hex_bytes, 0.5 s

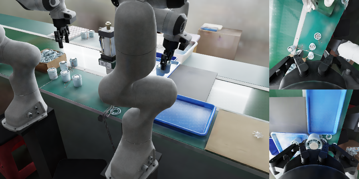R 157 532 998, -12 99 8, -47 1 -88, 52. L -414 497 1200, 0 100 -2, -14 -2 -99, 78. Camera 744, 0 57 82, 100 1 0

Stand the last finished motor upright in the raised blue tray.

39354D960800800800DBB5E74E8B8E81E82A17D151
